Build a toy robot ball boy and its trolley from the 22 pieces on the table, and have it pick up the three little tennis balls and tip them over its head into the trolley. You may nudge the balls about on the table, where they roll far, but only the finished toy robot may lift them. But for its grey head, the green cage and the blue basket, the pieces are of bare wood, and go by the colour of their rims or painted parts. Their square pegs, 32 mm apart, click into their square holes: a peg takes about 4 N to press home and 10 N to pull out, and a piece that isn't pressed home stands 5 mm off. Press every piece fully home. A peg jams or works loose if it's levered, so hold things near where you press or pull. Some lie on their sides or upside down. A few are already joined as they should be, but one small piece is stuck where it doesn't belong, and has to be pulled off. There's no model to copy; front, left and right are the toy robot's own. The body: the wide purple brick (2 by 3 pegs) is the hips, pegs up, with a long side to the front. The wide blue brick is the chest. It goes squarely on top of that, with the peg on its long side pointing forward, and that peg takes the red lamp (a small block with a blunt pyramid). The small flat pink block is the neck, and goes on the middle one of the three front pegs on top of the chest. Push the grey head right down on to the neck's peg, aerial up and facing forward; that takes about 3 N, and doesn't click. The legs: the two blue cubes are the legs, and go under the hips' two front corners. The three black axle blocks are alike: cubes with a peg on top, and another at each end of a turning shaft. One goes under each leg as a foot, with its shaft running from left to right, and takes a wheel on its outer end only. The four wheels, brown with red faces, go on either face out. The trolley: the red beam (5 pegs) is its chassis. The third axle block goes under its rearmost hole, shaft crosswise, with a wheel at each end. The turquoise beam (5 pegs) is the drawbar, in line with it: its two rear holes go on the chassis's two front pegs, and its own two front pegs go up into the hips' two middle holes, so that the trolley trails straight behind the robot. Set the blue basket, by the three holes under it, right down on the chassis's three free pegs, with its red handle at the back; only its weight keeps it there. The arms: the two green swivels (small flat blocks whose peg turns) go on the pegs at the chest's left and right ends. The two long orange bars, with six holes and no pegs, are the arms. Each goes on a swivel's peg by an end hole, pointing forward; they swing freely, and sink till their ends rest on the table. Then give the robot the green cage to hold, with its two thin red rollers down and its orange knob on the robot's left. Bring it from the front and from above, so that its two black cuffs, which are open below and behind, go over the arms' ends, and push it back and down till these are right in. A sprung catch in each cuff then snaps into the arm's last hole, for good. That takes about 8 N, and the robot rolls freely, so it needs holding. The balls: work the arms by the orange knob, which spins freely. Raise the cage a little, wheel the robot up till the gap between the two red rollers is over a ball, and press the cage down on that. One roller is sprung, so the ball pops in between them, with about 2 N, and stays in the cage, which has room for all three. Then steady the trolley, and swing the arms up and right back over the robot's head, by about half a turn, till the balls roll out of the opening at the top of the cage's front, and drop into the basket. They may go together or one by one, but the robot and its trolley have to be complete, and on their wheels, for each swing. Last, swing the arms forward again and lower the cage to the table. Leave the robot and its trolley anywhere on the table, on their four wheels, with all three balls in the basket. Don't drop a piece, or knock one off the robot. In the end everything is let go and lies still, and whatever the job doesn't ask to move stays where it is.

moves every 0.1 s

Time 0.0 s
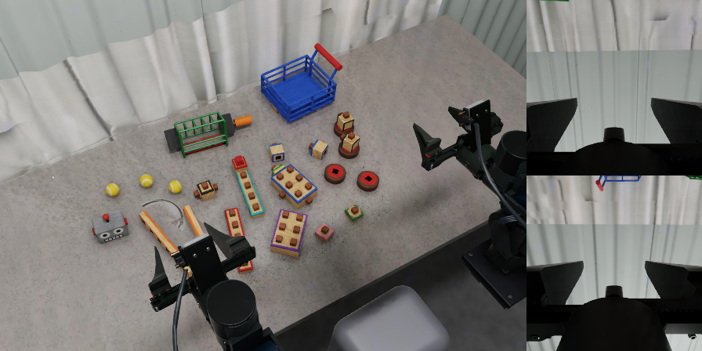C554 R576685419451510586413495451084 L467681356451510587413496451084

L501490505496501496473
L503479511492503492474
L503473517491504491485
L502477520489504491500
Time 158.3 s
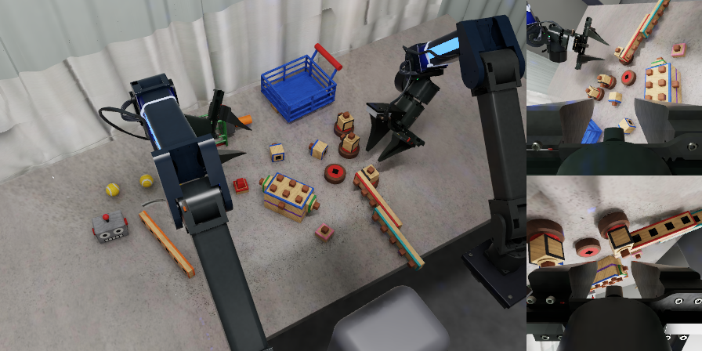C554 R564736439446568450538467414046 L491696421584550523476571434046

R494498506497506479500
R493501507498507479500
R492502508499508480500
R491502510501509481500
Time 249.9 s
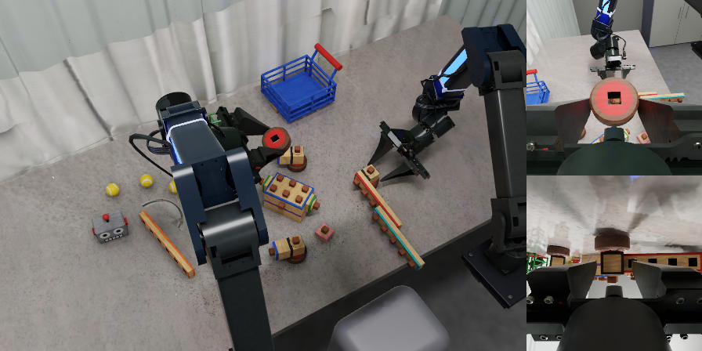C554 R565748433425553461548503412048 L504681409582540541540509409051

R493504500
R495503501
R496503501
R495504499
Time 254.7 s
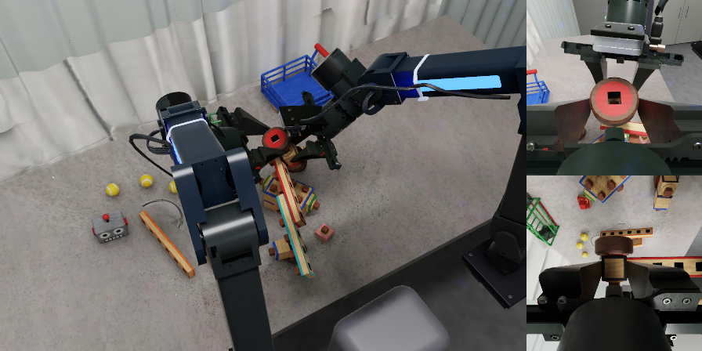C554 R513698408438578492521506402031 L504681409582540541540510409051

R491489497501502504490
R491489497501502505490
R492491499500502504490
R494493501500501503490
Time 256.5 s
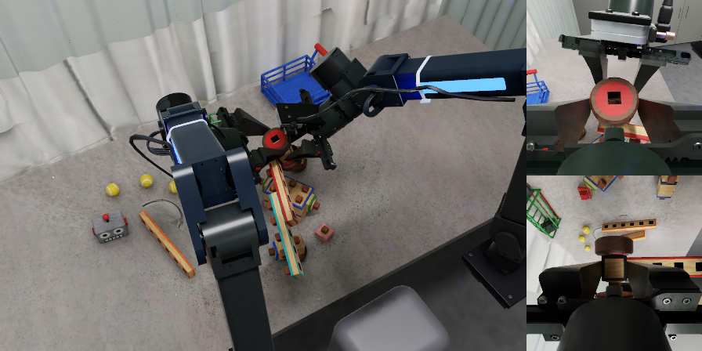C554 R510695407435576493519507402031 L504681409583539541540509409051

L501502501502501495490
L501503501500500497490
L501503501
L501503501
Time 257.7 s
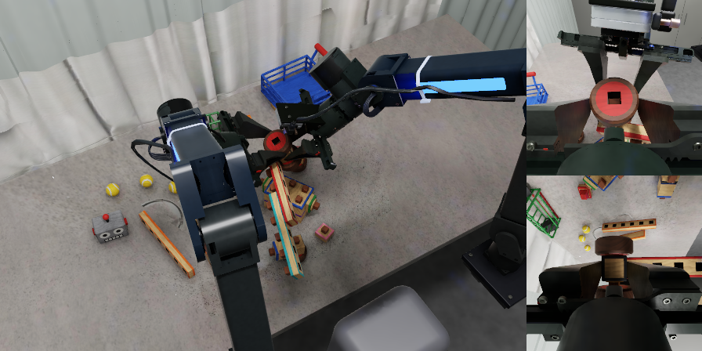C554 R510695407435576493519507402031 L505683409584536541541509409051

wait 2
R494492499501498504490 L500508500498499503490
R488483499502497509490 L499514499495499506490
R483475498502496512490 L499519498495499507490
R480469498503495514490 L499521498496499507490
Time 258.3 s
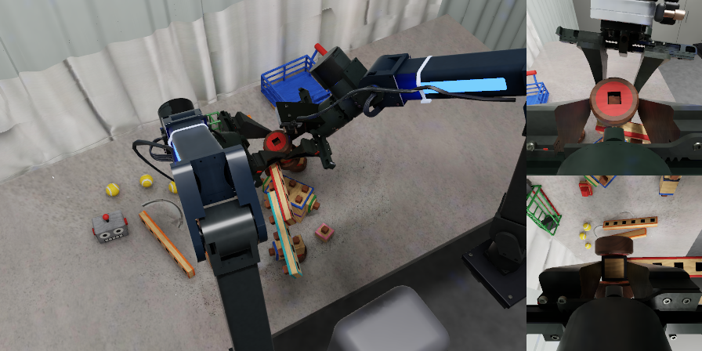C554 R510695407434575494519508402031 L505684410583537542541509409051

R479466498503494515490 L499524497496498506490
R479466498503494516490 L498524497495498507490
R477462498503494517490 L498527496493499507490
R475458498503494519490 L497529495491499508490
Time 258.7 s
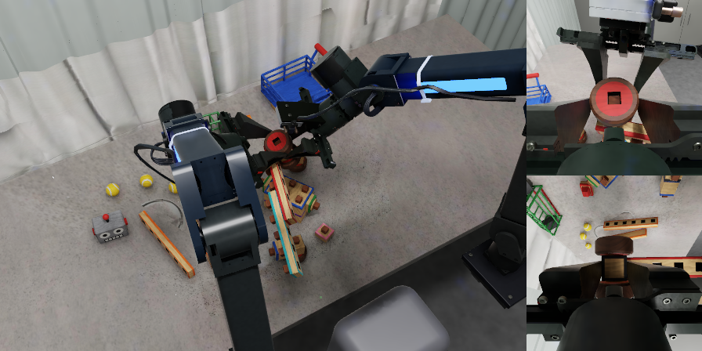C554 R510695408434575494519509402031 L505684410583535543542511410051

R474456497503493520490 L497531495491500508490
R472454496503492521490 L497532494490499509490
R471451495504492522490 L497533493489499509490
R470450494504492522490 L497535493488499510490
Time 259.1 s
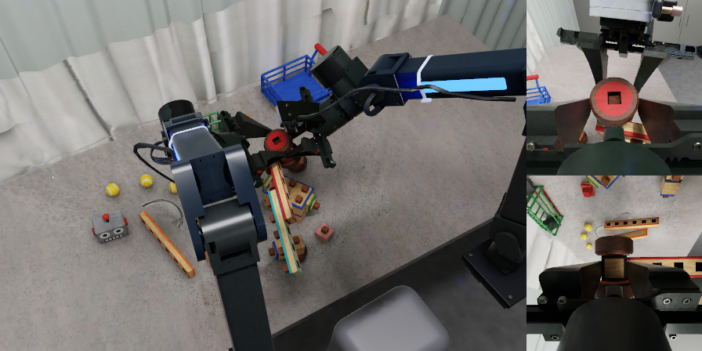C554 R510695408434575494519509402031 L505684411584534542541511409051

R469449494504491523490 L497535492487500511490
R469447494504491524490 L497536491486500512490
R469447493504491524490 L496535491488499512490
R469448493504491523490 L496535491489498513490
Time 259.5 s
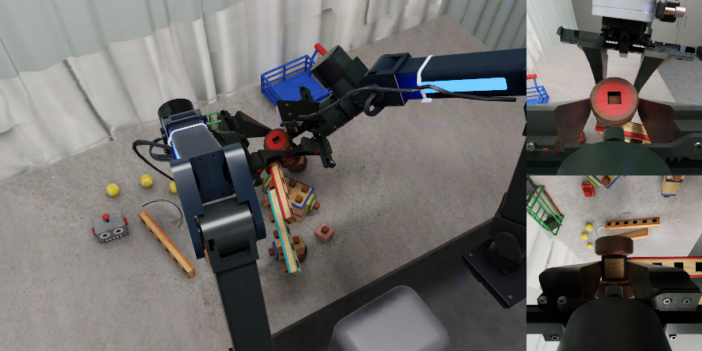C554 R510695408434575495518509402031 L505684411584534541541510409051

R469448493504491523490 L497536492489498512490
R469448494504491523490 L497537493489498512490
R469448494504491523490 L497536493489498512490
R470448494504491523490 L497536493489499512490
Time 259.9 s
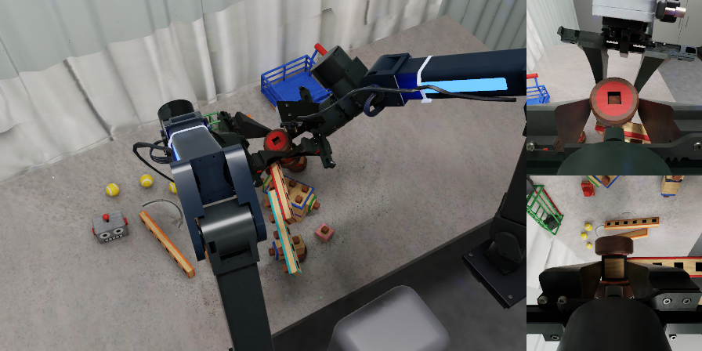C554 R510695408434575495519509402031 L505684410584534542541509410051

R470448494503491523490 L497536493489499513490
R469448494503491523490 L497536493489499513490
R470448494503491523490 L497536492489499512490
R470448494503491523490 L497536492489499512490
R473454494503492521490 L497532493490499511490
R476460495503493518490 L497528494492499510490
R479465496502494516490 L498524495493499509490
R482470497502495513490 L498521496493499507490
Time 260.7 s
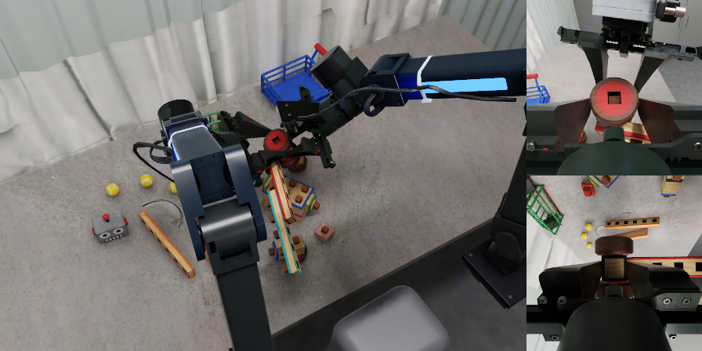C554 R510694408433574495519510402031 L505684411584534542541510410051

R485476497502496511490 L498518497494499506490
R489481498501497508490 L498514497495500504490
R492486499501498506490 L499510498497500503490
R495492500501499504490 L499506499498500502490
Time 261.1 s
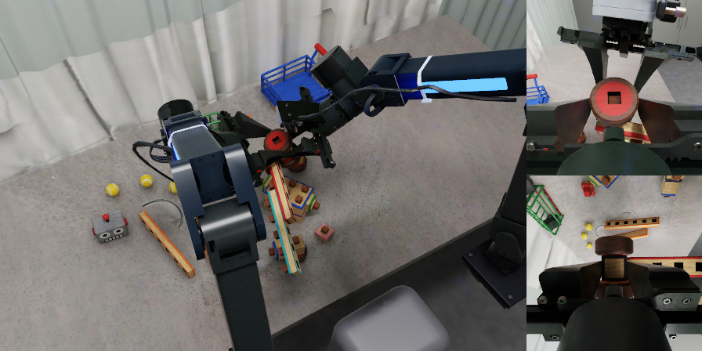C554 R510694408434575495519509402031 L505684410584534542541509409051

R498497500500499502490 L499503500499499501490
R501502501500500499490 L499499500500500500490
L499500500500500500515
L499501500500500500516
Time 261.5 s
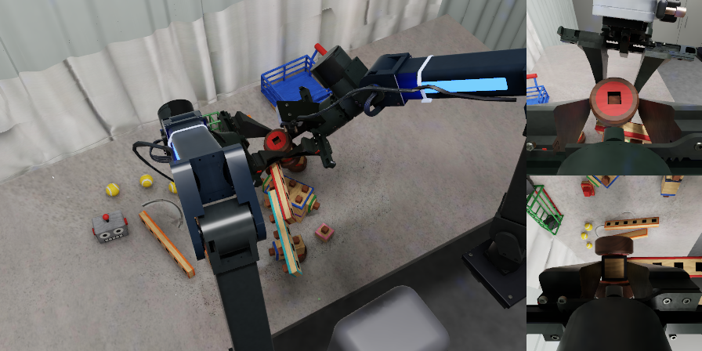C554 R510694407434575494519509402031 L505684410584534542541509409058

L499501500499499500513
hold
hold
hold
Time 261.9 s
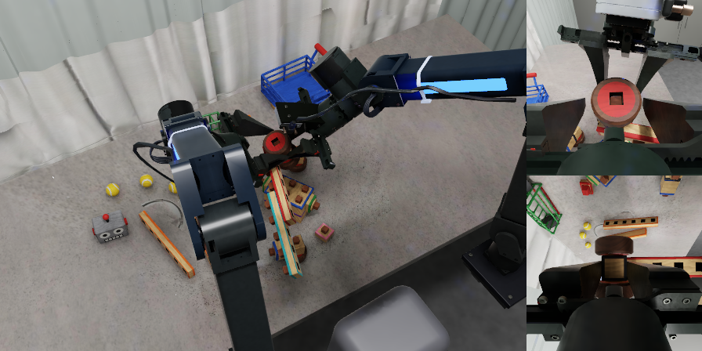C554 R509694407434575494520509402031 L505684410584534542541509409065

hold
L489495495
L480492491
L477490488
L479491488
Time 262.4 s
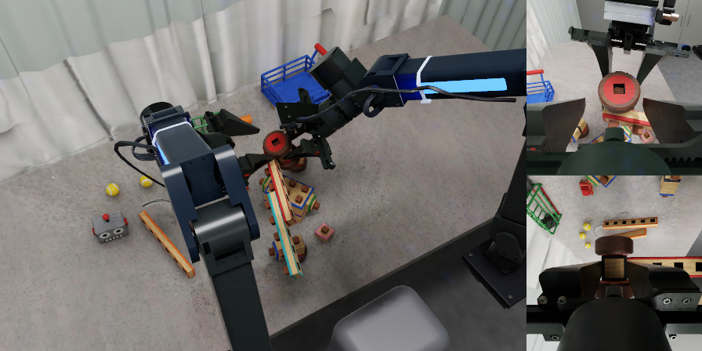C554 R510695407434575494520509402031 L497681408583535543542509410065

R501502503 L489494492
R502505505500499499490 L497497496
R504514515499497499490 L501499498
R506521522498495498490
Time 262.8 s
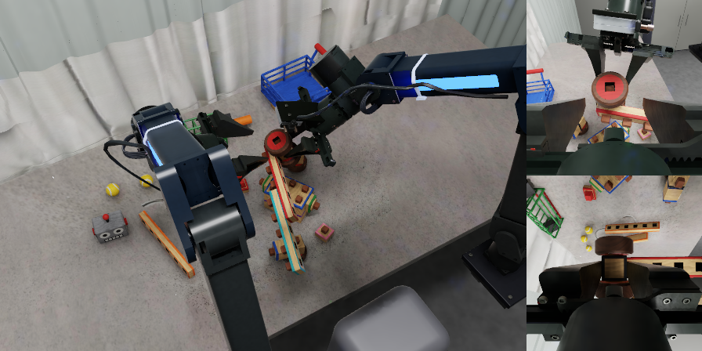C554 R511698412435576493521509403031 L496681406583535542542509410065

R507523523497494498490
R508522520497493500490
R510522520496492501490
R511522521496493501490
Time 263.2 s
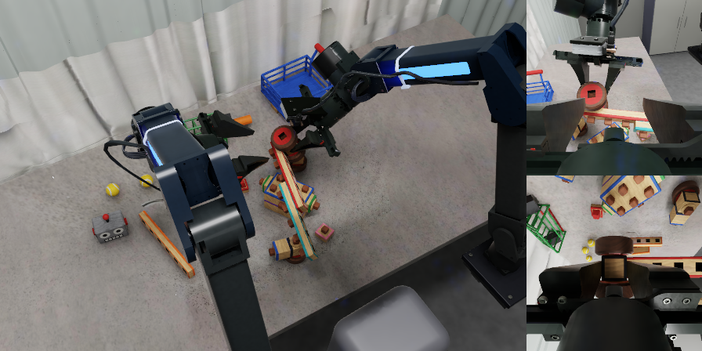C554 R514707422437576486527505404031 L496680406584534542542509410065

R513522520495494502490
R514522518495494504490
R514522517495494504490
R515521517495494505490
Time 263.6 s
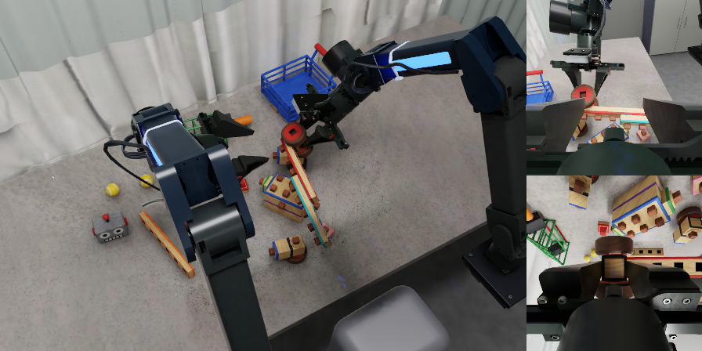C554 R520716432436574480532502405031 L496680406584534542542509410065

R516521516495495506490
R518521516494496506490
R519521515495496507490
R520520514495497508490
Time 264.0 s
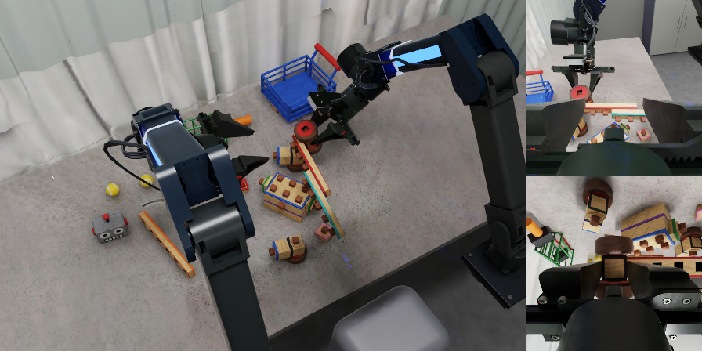C554 R527725441431568475535501406031 L496680406584534542542509410065

R520520513495497508490
R521519512495498509490
R522519511495499510490
R521517508495500510490
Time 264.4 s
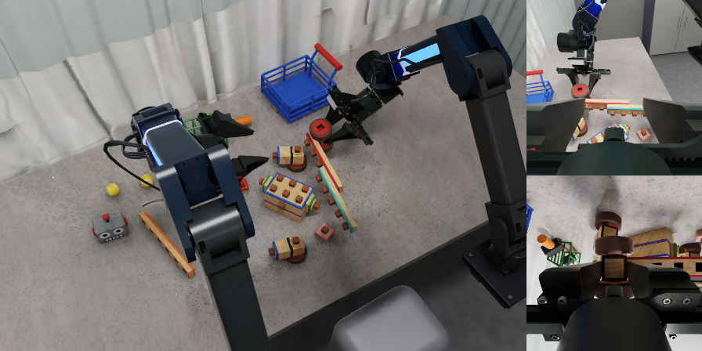C554 R535734449425560474535502406031 L496680406584534542542509410065

R520517507496500510490
R518516506496500510490
R514512503496500508490
R509511499496500506490
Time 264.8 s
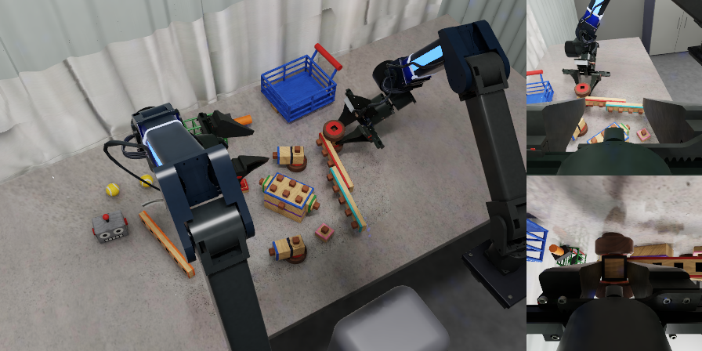C554 R542741454419553474534505406031 L496680406584534542542509410065

R505511497496500505490
R504511496496500504490
R503510496497500503490
R500507495497500503490
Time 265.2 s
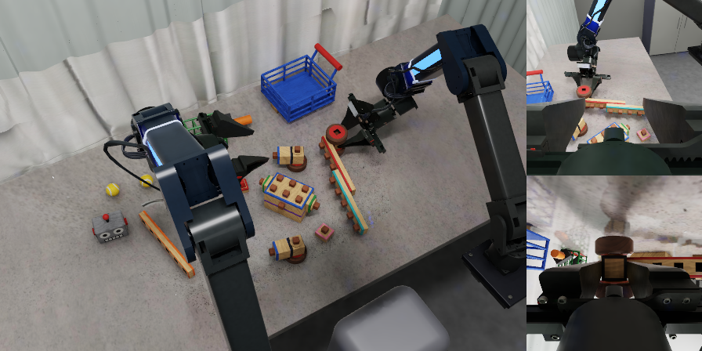C554 R544746455418551474533506406031 L496680406584534542542509410065

R499507494496500503490
R499505494496500502490
R500505494496501502490
R500506494496501502490
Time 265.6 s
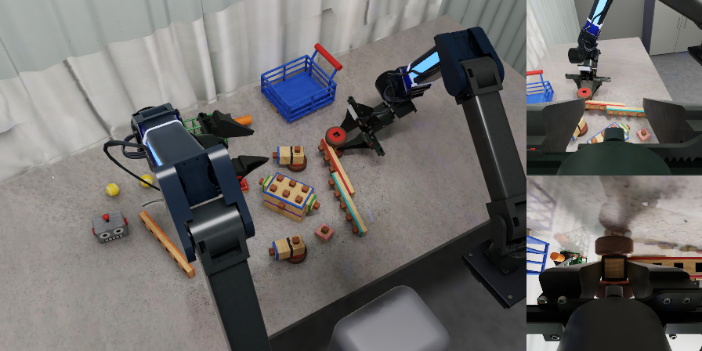C554 R544748455418551475533507406031 L496680406584534542542509410065

R500507494496500502490
R500505494496500501490
R500502494497500500490
R500502494
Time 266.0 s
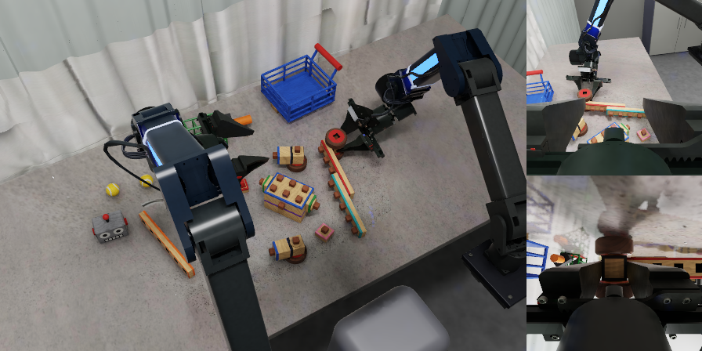C554 R543749455417549474533505406031 L496680406584534542542509410065

R500502494
R500501494
R500501494
R500501495
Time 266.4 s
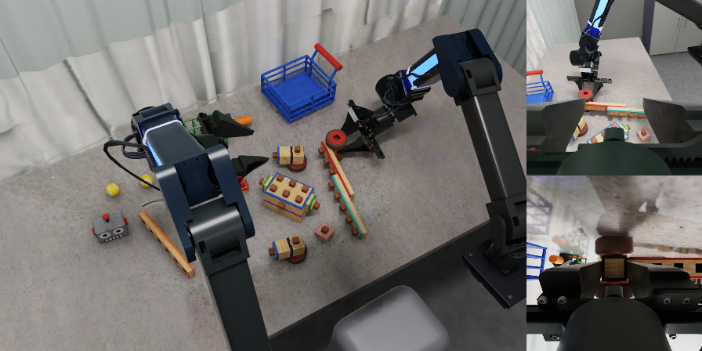C554 R544750454417549474533505406031 L496680406584534542542509410065

R499500497
R499500498
hold
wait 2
R500499499499500501515
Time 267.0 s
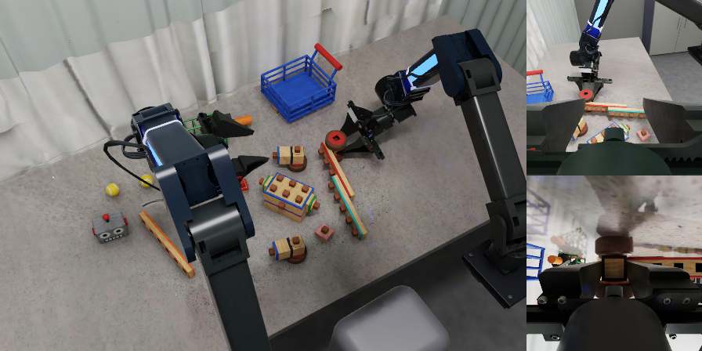C554 R543750453417549473533504406032 L496680406584534542542509410065

R500499499499500501516
R500500500500500500513
R502503501
R502503501
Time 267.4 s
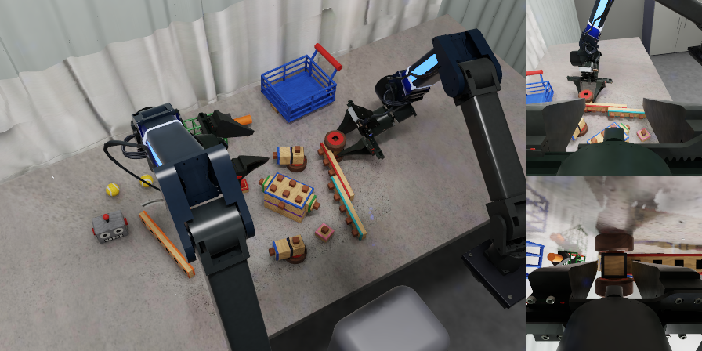C554 R543749453416548473533503406045 L496680406584534542542509410065

R502503501
R501502501
R510493504
R519484506
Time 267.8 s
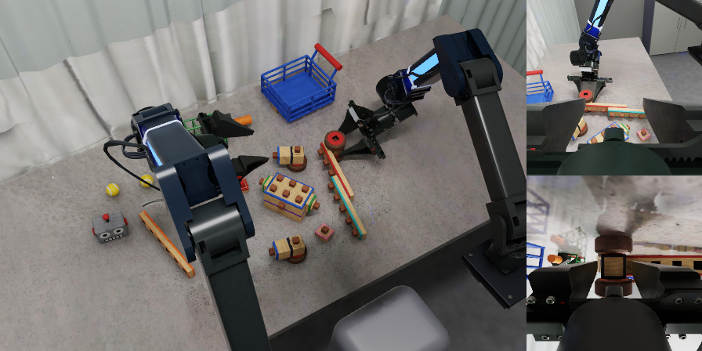C554 R545748454417549473533503406045 L496680406584534542542509410065

R520469508
R515459508
R506450503
R503446500
